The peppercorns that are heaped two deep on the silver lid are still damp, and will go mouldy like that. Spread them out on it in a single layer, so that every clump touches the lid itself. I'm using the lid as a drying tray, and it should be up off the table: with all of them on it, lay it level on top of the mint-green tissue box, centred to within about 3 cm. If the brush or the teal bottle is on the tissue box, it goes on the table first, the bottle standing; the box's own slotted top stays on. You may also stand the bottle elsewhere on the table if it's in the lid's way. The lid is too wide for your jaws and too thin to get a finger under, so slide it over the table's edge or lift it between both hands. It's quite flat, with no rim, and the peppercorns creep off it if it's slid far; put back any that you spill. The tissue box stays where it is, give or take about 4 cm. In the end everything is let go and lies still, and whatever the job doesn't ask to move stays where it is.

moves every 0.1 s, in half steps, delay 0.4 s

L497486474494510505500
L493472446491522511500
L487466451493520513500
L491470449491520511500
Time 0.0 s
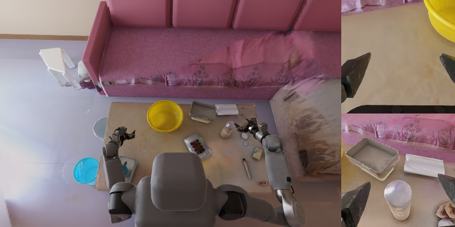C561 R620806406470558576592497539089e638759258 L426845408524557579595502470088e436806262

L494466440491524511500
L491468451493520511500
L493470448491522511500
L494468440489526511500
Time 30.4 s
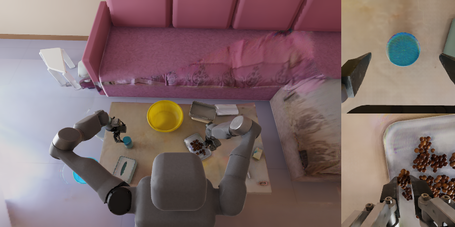C561 R572876382500600500414500450018e594718350 L420842387531595499496500400087e385709322

R496502502500500500513
R496502498500500500505
hold
hold
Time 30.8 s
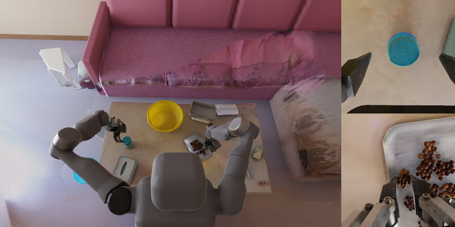C561 R573880382500600499414500450023e593722350 L420842387531595499496500400087e385709322

hold
hold
R500486500
R500472500
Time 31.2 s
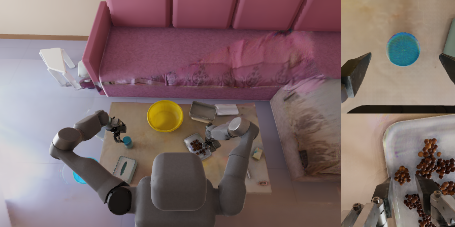C561 R572880382500600500414500450032e593721350 L420842387531595499496500400087e385709322

R502458504500500500508
R504454504500500500508
R504472504500500500506
R504490502
R506498497
R506500497
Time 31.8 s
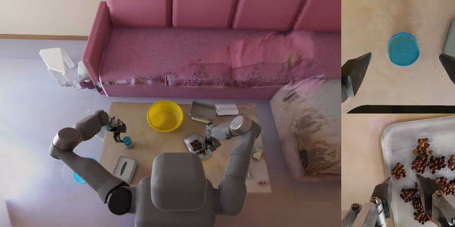C561 R571875382500600499414500449036e594718350 L420842387531595499496500400087e385709322

R506498499
R504498502
hold
hold
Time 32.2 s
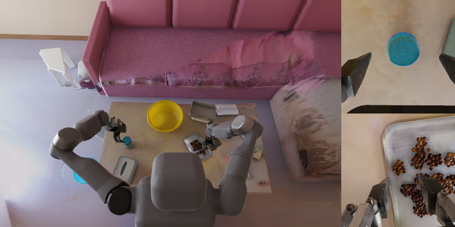C561 R572873382500600499414500449040e595715349 L420842387531595499496500400087e385709322

hold
R473500509
R443500518
R428500523
R428500521
R428502521
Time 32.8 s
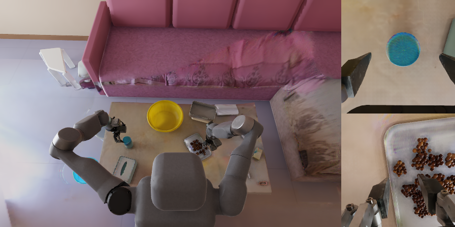C561 R572873382500600499414500450040e594715349 L420842387531595499496500400087e385709322

R428502521
R457502512
R480506506
R490512503
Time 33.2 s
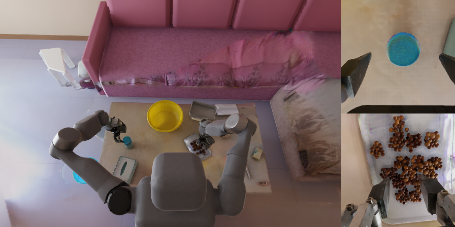C561 R559872386500600499414500450040e587717352 L420842387531595499496500400087e385709322

R492518503
R494522501
R498524500
R496522498
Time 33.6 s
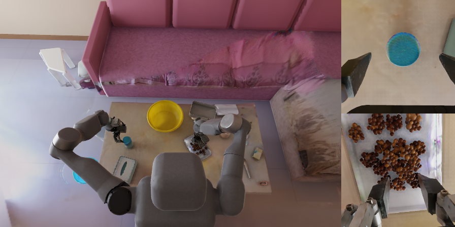C561 R552873388500600499414500449040e583719354 L420842387531595499496500400087e385709322

R496518500
R496516500
R496510500502500500460
R498504500502500500460
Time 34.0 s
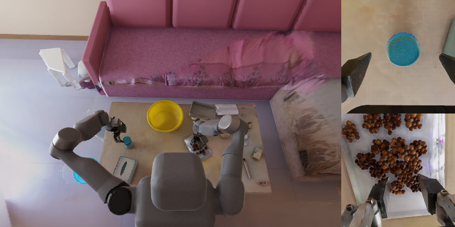C561 R551877388500600499414500450040e581722354 L420842387531595499496500400087e385709322

R496502498500500500472
R496502498500500502472
R496502498500500502472
R498490498
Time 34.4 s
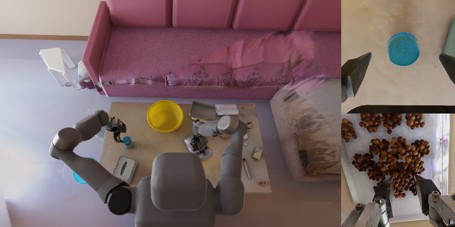C561 R551879388501600500414500450030e580724354 L420842387531595499496500400087e385709322

R498480498
R498472502
R498472504
R498484502
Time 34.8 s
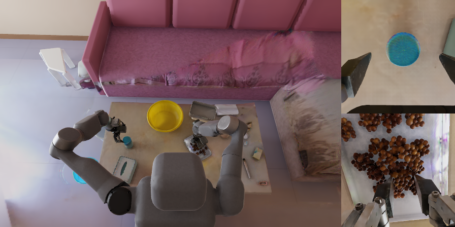C561 R551879388500600500414500450030e581724354 L420842387531595499496500400087e385709322

R500494502
hold
hold
hold
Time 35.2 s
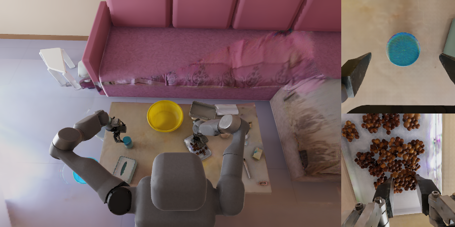C561 R551875388500600500414500449030e582720354 L420842387531595499496500400087e385709322

hold
R511498473
R525498447
R529500443
R530502441
R532500437
R528500441
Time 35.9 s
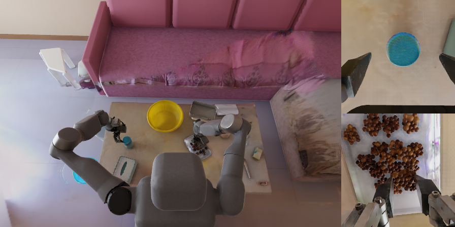C561 R552874385499600501414500450030e584719353 L420842387531595499496500400087e385709322

R527508445
R527514447
R522514458
R510526479e512526495
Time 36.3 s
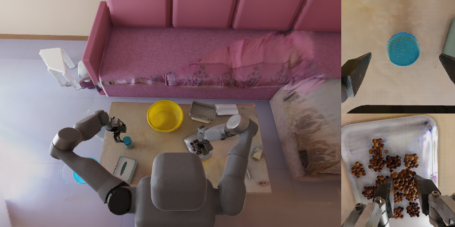C561 R558874373500600500414500450030e590716351 L420842387531595499496500400087e385709322

R504536496e504536500
R502528498
R502512500500500498514
R498502502500498500508
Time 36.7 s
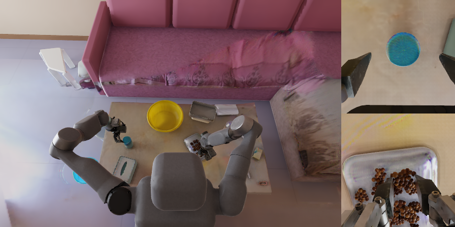C561 R562876365500600500414500449030e594717349 L420842387531595499496500400087e385709322

R498502502500500500506
hold
hold
hold
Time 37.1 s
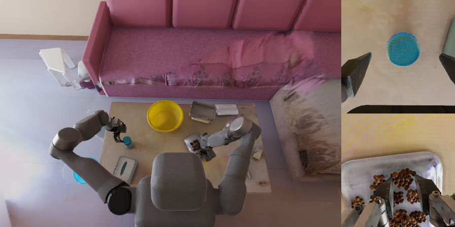C561 R562880365500600500414500449034e595720349 L420842387531595499496500400087e385709322

hold
R500486500
R500472500
R500460500500500500509
R500458500500500500509
R502474500500500500507
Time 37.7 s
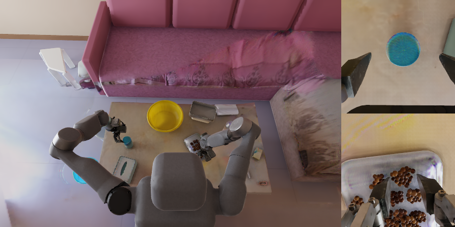C561 R562880365500600500414500450037e595720349 L420842387531595499496500400087e385709322

R502490500
R504498498
hold
hold
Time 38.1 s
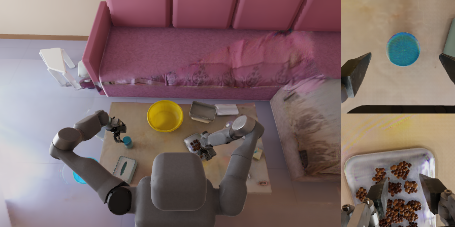C561 R561873365500600500414500449045e596715349 L419842387531595499496500400087e385709322

hold
hold
hold
R484500526500500500494
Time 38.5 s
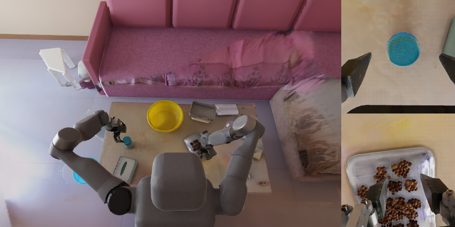C561 R562873365500600500414500449046e596714349 L419842387531595499496500400087e385709322

R467502550500500500494
R467502551502498502495
R467502551502498502492
R467502555500500500493
R467502550502500500495
R481506532
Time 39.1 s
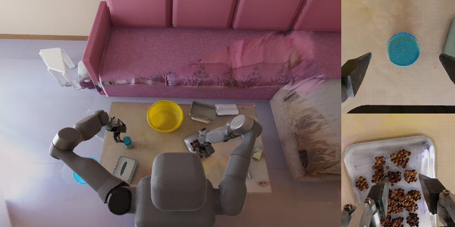C561 R559872370500600499414500449042e593715350 L419842387531595499496500400087e385709322

R489512513
R493518507
R494522503
R496524500
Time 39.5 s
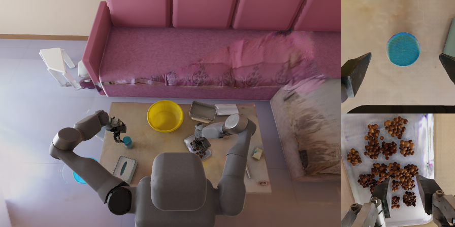C561 R553873379500600500414500449035e588717352 L419842387531595499496500400087e385709322

R496522502
R496518502
R496516502
R496510502500500502466
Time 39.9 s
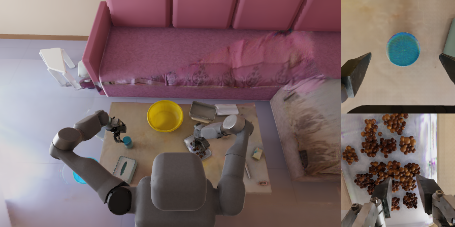C561 R553876380501600499414500449034e586720353 L419842387531595499496500400087e385709322

R496504502500500502466
R500502504502500500477
R500502502502500500480
R498502502500500500480
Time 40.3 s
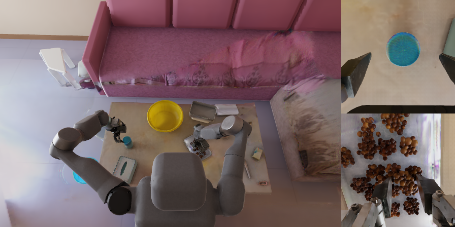C561 R552879380500600499414500449029e585723353 L419842387531595499496500400087e385709322

R498502500500500500480
R500490500
R500480500
R498470502
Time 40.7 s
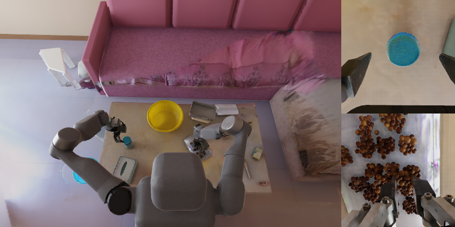C561 R552879380500600500414500449021e585723353 L419842387531595499496500400087e385709322

R498468502
R498480500
R498492500
hold
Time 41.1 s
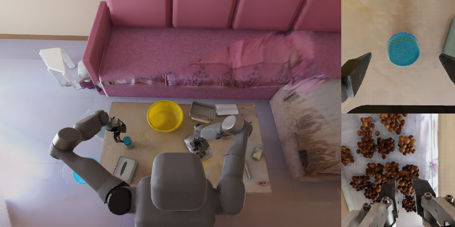C561 R552877380500600500414500449021e586721353 L419842387531595499496500400087e385709322

hold
hold
hold
hold
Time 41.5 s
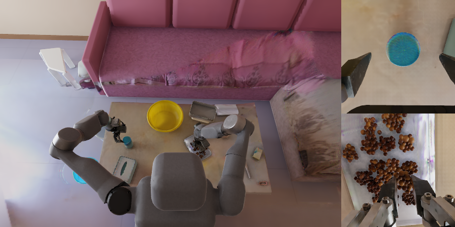C561 R552874380500600500414500449021e587719352 L419842387531595499496500400087e385709322

hold
R518500524
R539500546
R552500563
R552508559
R550514559
R543514546
R525528526
R509542507e477534506
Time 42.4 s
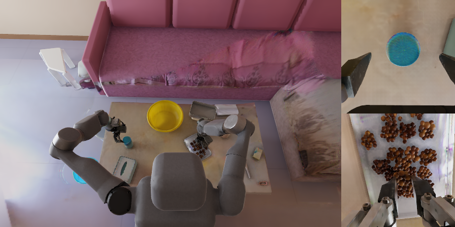C561 R558873389499600499414499449021e587720352 L419842387531595499496500400087e385709322

R504534498e476526504
R504514498500498498514
R502504504500500500512
R500502502500500500510
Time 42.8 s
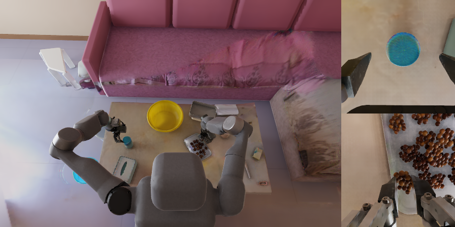C561 R564877397500600500414500450021e586724352 L419842387531595499496500400087e385709322

hold
hold
hold
hold
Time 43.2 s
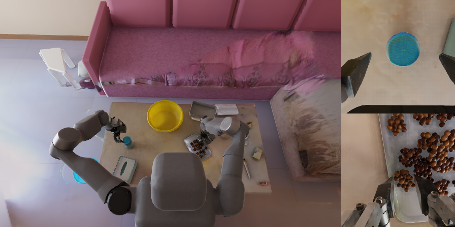C561 R565880396500600500414500449030e584727353 L419842387531595499496500400087e385709322

R502488500
R502472500
R500460502
R502456504
R500472502
R502488502
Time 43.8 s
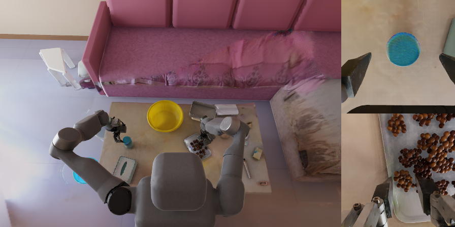C561 R565879396500600499414500449032e584725353 L419842387531595499496500400087e385709322

hold
hold
hold
hold
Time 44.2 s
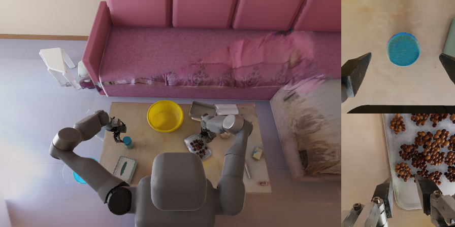C561 R564873396500600500414500449032e585720353 L419842387531595499496500400087e385709322

R490500479
R478502458
R468504445
R467502447
R476504464
R484508479
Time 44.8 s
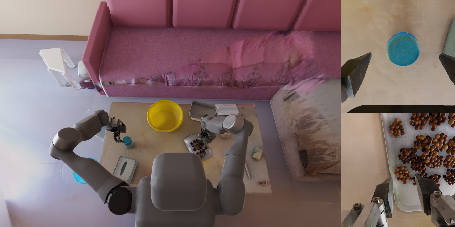C561 R564873394501600500414501450032e586719353 L419842387531595499496500400087e385709322

R493514495
R496522496
R496524500
R496522502
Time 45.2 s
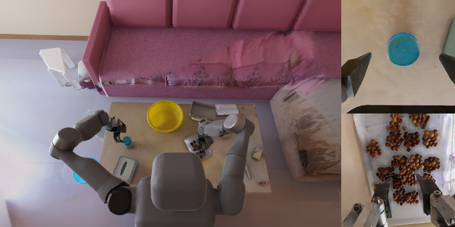C561 R560874385501600500414500449032e586718352 L419842387531595499496500400087e385709322

R496518502
R496514502
R496508502500500502468
R494504503500500502468
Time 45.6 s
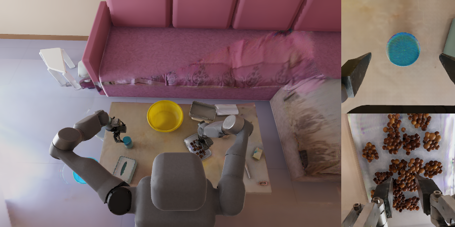C561 R559877384501600499414500450032e586721353 L419842387531595499496500400087e385709322

R496502502502500500478
R496500502
R496500500
R496500500
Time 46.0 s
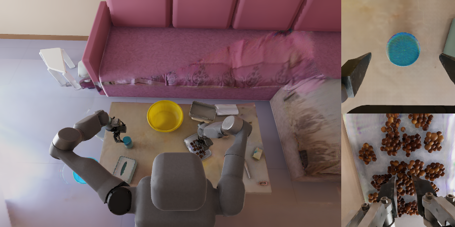C561 R559880384500600499414500450013e585723353 L419842387531595499496500400087e385709322

hold
R498490500
R498478500
R500468502
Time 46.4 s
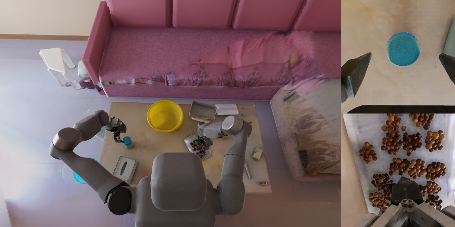C561 R559880384500600500414500450000e585723353 L419842387531595499496500400087e385709322

R502466504
R502480502
R502492500
hold
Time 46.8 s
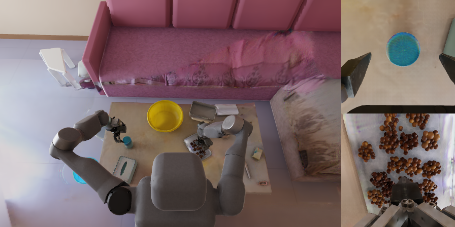C561 R558877384500600500414500449000e586721353 L419842387531595499496500400087e385709322

hold
hold
hold
hold
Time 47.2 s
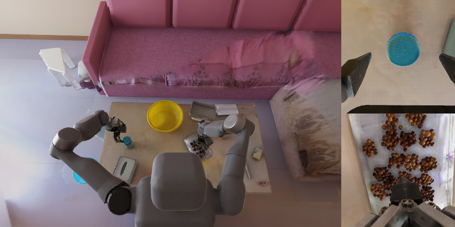C561 R558874385500600500414500449000e587718352 L419842387531595499496500400087e385709322

hold
R498500504498500500521
R495500509498500500521
R493500515502500500539
R491500511500500500527
R492502505500500500516
R494502505500500500505
hold
